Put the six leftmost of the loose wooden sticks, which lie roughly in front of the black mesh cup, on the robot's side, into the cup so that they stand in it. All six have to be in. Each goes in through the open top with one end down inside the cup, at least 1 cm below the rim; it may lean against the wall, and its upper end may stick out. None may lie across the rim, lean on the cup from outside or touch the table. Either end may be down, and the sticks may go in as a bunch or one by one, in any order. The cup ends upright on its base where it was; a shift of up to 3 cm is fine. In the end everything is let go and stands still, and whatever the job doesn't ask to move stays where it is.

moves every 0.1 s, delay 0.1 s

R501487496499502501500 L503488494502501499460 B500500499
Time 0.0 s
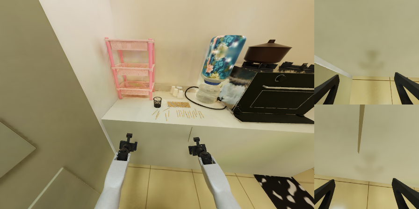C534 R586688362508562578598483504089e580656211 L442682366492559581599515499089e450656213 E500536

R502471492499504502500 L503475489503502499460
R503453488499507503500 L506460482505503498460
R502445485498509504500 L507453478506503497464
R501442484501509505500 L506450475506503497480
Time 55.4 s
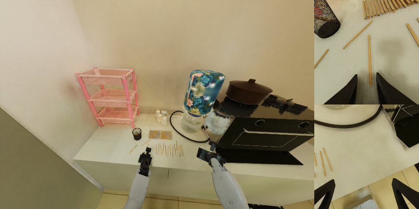C535 R594671332525579556590503456089e583658198 L478714356495554584596527489023e466659205 E500536

L495496500497502502484e483499502
L492485502497505504500
L485471507496508507500
L481462513496511510500
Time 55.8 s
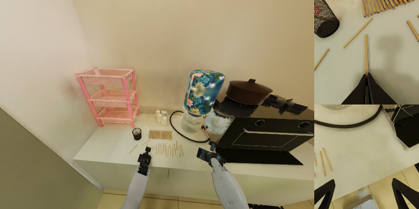C535 R594671332525579556590503456089e583658198 L476713355496558581594529484004e460659206 E500536

L473454520496513512497
L465451525496513514497
L462451526495514515497
L463451525494515515497e432479539
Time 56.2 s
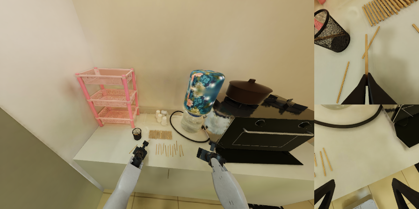C535 R594671332525579556590503456089e583658198 L467699361501564577585540466004e442657213 E500536

L464452525493515515497e432473543
L461451526493515516497e431466547
L460453528492516518497e433461550
L459456528491516519497e437456552
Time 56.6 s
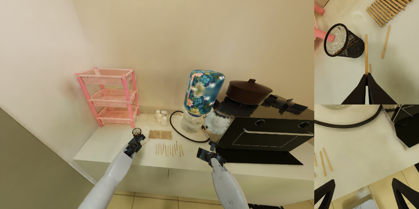C535 R594671332525579556590503456089e583658198 L458687367504572570570548447004e422650226 E500536

L459458529491515519497e444453552
L459460529491513518497e451452550
L463466526492511516497e463457543
L469471522493510514497e472463536
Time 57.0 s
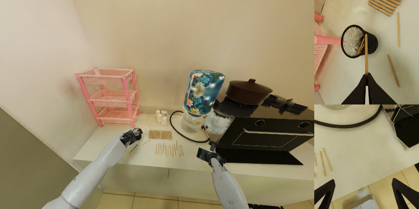C535 R594671332525579556590503456089e583658198 L448677374502580560549552430004e405638241 E500536

L479478516497506509497e484477522
L489485510501501503497
L497497502
L504503498
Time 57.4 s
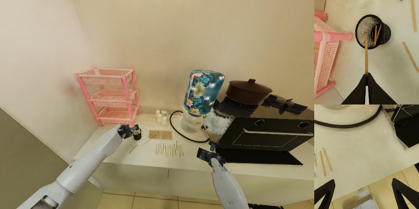C535 R594671332525579556590503456089e583658198 L439670379497582557539554425004e399629248 E500536

L503502498
L502500499
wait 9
L501501508497502504497
L502504517494504507497
